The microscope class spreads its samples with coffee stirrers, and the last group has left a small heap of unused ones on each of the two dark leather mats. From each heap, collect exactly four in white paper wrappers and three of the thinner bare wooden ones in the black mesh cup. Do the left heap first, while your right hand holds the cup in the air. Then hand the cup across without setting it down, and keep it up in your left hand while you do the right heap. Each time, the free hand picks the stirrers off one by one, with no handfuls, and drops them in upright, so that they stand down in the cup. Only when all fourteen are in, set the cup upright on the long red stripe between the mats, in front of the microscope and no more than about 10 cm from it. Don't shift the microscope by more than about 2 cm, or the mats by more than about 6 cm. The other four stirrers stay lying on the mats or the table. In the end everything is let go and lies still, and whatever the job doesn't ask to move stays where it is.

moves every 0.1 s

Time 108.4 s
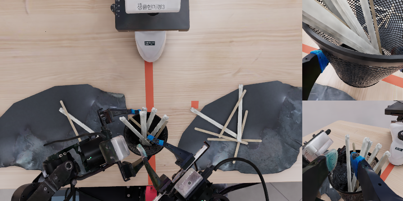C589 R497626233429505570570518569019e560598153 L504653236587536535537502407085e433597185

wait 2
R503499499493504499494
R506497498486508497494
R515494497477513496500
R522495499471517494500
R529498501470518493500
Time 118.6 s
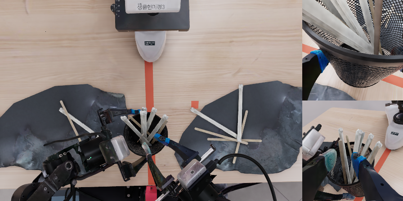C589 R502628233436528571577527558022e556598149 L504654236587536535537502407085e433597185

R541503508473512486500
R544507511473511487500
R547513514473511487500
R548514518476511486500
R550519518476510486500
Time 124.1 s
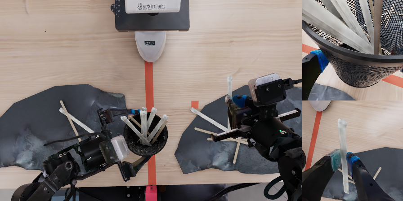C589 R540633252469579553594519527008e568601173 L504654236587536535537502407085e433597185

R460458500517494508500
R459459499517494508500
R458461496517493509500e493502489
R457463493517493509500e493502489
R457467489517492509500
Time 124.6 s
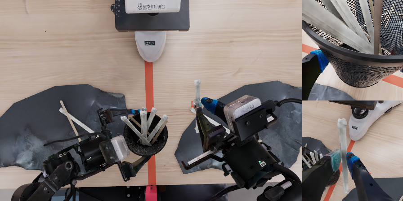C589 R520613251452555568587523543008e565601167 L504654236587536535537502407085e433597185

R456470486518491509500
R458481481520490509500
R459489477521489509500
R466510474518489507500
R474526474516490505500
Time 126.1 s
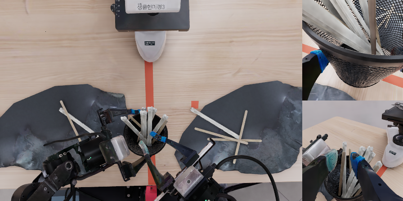C589 R499622235429511570571511570019e562598153 L504654236587536535537502407085e433597185

hold
hold
hold
hold
R502499499497498494500
R505499497493496487500
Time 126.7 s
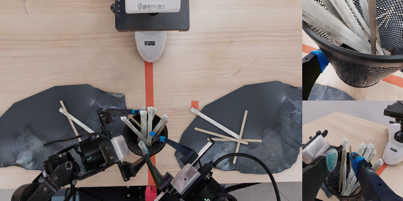C589 R499623234428518567569509571019e563598154 L504654236587536535537502407085e433597185

R516499496490492479500
R527505495486489473500
R537513497485488471500
R541516500487488472500
R544525502487488472500
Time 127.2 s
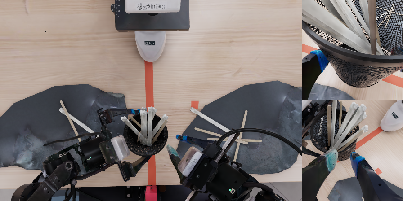C589 R514632231437565542556500583019e574594163 L504654236587536535537502407085e433597185

R543528503486489473500
R542535503485490472500 L492500500
R537538501485489473500e511494541 L484500500
R529541501485489472500e502499544 L469501501499499501490
R526544501485489470500 L460501501
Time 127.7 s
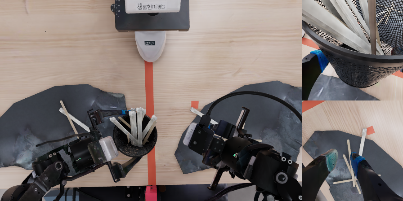C589 R533650231473595513538498593019e578593181 L496653236587535534537501407085e431595185

R514542500488490475500 L464501502
R508540500490492479500 L472501502
R504533499494495486500e487503524 L486500502
R501526499497498493500e494498519 L495499502
R504514501499499496500 L499499502
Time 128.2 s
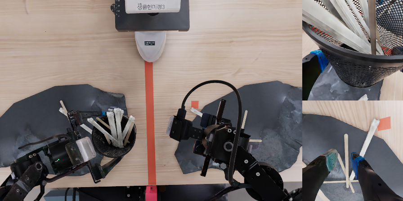C589 R536666231498600500527501596019e570597192 L487654235586537535537500407085e427593184

R504505501 L500498502
L500498502
L500498502
L499499502
L499499502
hold
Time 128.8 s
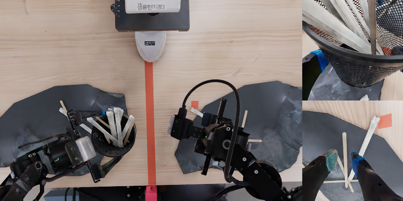C589 R537667231499600500527501596019e570597193 L487654235586536535537501407085e427593184

hold
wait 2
R500505500
R500510499
R501513498
R501513498
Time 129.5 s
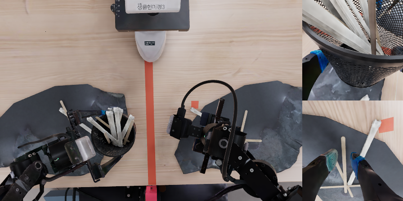C589 R537670231499600500527500596019e569597193 L487654236586536535537501407085e427593184

R501510498e501497507
R501507499e503495508
R503503500500501499481
R505502500500501499481
R506502504502501499491
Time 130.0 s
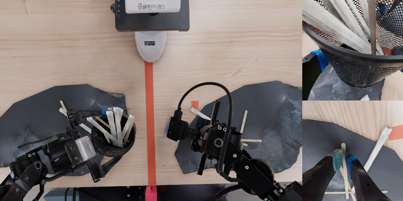C589 R535672229497600497526503596004e569597195 L487654236586536535537501407085e427593184

R507502505503502498500
R507502505502502498500
R507502505502502498500
R507495505503503500497
R507489506504503502497
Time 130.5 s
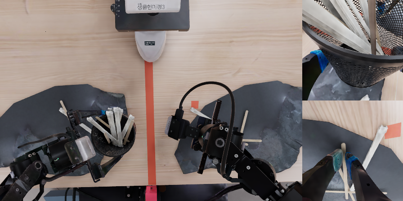C589 R536671231497600500528501596004e570596195 L487654236586536535537501407085e427593184

R504478504505504506497
R496473499505504510497
R495473499505504510497
R493475499505504510497e518487493
R495485499503502506497e512490497
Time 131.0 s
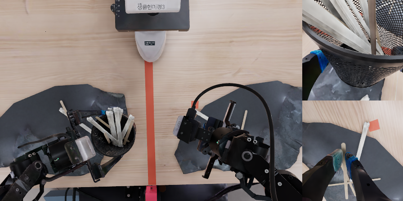C589 R534660232483598509535497594004e578591191 L487654236586536535537501407085e427593184

R500495498
hold
hold
hold
R498488500502502505507
R497477500504504509500
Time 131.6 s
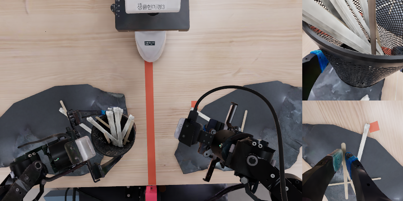C589 R533657232478597511536497593005e581589190 L487654236586536535537501407085e427593184

R494466501507506513500
R489460501508506516500
R484457501508506518500
R481457502508506517500
R477459502508506517500
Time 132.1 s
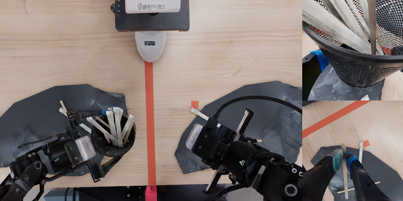C589 R526637234454585527547498588005e588581184 L487654236586536535537501407085e427593184

R474459503508506517500
R473461503507506517500
R472461504507506517500
R471462504507506517500
R469462503507506517500
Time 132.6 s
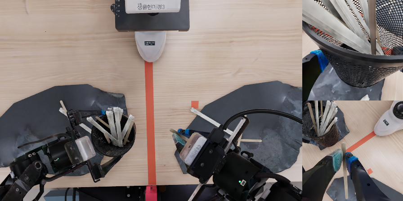C589 R512618236436564543557502582005e588582182 L487654236586536535537501407085e427593184

R466463503507506518500e485522495
R466465504508507518500e481526495
R466468504508508519500
R466472503508507519500
R465482500509506519500
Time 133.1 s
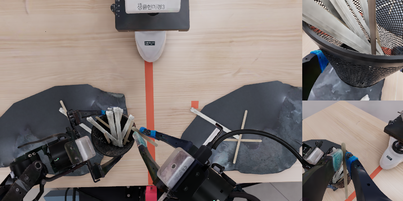C589 R494600239426532559565510575005e579593179 L487654236586536535537501407085e427593184

R465490499510507519500
R472516495507507515500
R477534492505506512500
R487546491501504506500
R493545491500503503500
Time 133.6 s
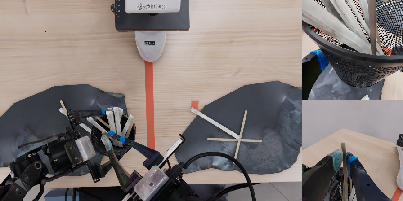C589 R483607238428506570569516570005e567601172 L487654236586536535537501407085e427593184

R498535493
R498528493
R499517496499500499514
R499513497499500499512
R499507497499499500507
